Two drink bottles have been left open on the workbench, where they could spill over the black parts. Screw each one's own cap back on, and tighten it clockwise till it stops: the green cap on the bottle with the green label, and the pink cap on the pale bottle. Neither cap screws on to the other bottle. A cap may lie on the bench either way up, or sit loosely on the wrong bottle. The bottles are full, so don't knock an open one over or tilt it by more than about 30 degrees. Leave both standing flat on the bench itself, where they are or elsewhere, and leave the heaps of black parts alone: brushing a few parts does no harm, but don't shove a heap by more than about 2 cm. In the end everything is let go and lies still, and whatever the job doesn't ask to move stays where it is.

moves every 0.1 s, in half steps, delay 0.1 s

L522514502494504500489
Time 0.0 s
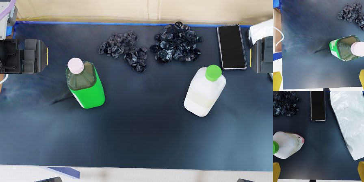C568 R568629321499590545600500502093 L433629322501589546600500497093

L547528507490508501489
L567542509484512501476
L569550511482510501482
L557546512484504503491
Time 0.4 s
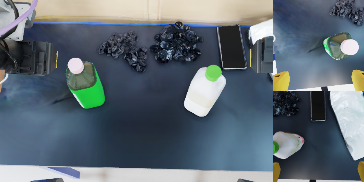C568 R568629321499590545600500502093 L442633323505591541599499489069

L535532510490498503500
L527524508492498505494
L523520508494498504494
L526524506494500504500
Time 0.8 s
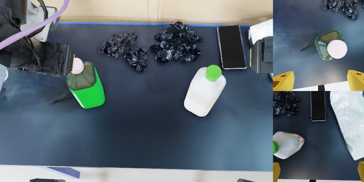C568 R568629321499590545600500502093 L449637324507594535599498485061

L523524506494498504500
L516520505494498504500
L515516507494498502500
L512516505
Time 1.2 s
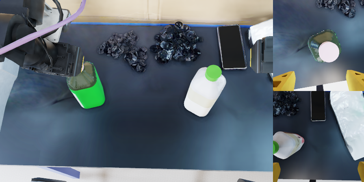C568 R568629321499590545600500502093 L454640324507595531599499483059

L512516505496498502500
L514514503496500504500
L510514503
L506512504
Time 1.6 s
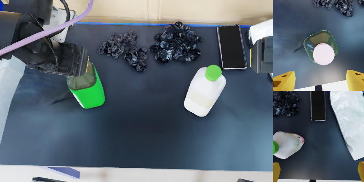C568 R568629321499590545600500502093 L456641324507595530598498482059

L500510502
L498508502
L498508502
L498508502
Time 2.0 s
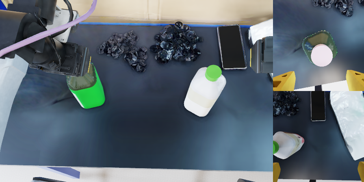C568 R568629321499590545600500502093 L456642325507595530598499482059

L498506500
L498504500
hold
hold
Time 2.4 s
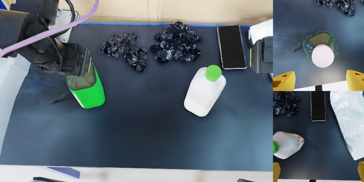C568 R568629321499590545600500502093 L456643325505595529599500483059

hold
hold
L506514506
L509524509
L509524511
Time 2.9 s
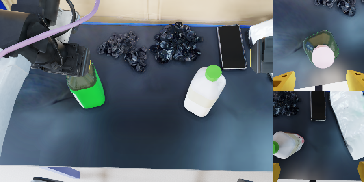C568 R568629321499590545600500502093 L457644325505596529599500483059

L505520514
L503516514
L503516512
L503514512
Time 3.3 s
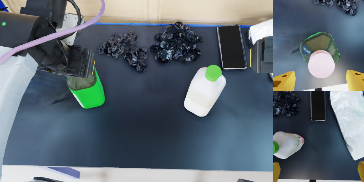C568 R568629321499590545600500502093 L457649326505596528599500483059

L503512512
L503514510
L503516510
L503510508
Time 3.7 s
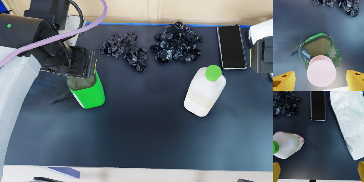C568 R568629321499590545600500502093 L458651327505596528599500483059

L502504506
L500498504
hold
hold
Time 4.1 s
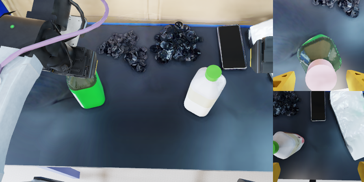C568 R568629321499590545600500502093 L458652328505596529599500483059

hold
L500498502500500500463
L500498502500500500463
L500498502500500500482
L500498502500500500489
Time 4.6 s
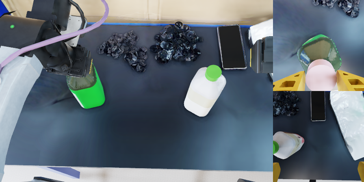C568 R568629321499590545600500502093 L458652328505596529599500483034

L500498502500500500489
L500498502500500500489
L500484500
L502470500
L509450489
L517432481502502498490
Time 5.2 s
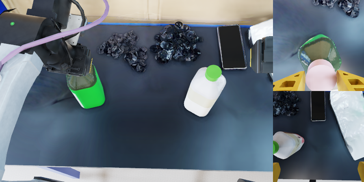C568 R568629321499590545600500502093 L458651328505596528599500483034

L535452459504506498490
L552480440500510498490
L551504426496508500490
L543524431496506500490
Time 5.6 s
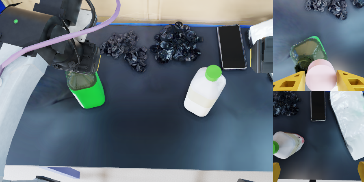C568 R568629321499590545600500502093 L466645326507595530597500478034

L534540442498504500490
L537552453502504500490
L528534476506502498490
L529532490510500495490
